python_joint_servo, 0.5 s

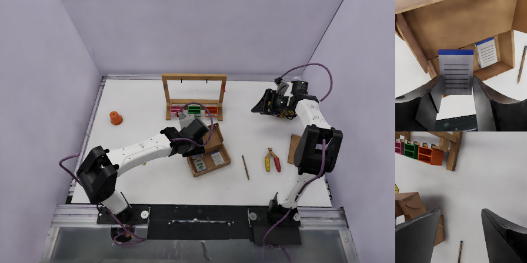R joints -11 109 84 -33 -44 -1, 441 -269 147, 50 61 -62, 21 -77 -60, 57. L joints -53 93 69 -38 -15 -58, 247 15 122, 48 -19 -86, 10 -96 27, 43. Camera -149 10 974, 50 0 -87, 1 -100 1
right.servo_j([-0.197, 1.899, 1.464, -0.575, -0.765, -0.017])
right.gripper.move(0.057)
left.servo_j([-0.929, 1.625, 1.205, -0.660, -0.264, -1.016])
left.gripper.move(0.043)

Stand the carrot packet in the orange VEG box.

right.servo_j([-0.114, 1.799, 1.301, -0.336, -1.073, 0.133])
right.gripper.move(0.062)
left.servo_j([-0.774, 1.499, 1.125, -0.412, 0.076, -0.764])
left.gripper.move(0.032)
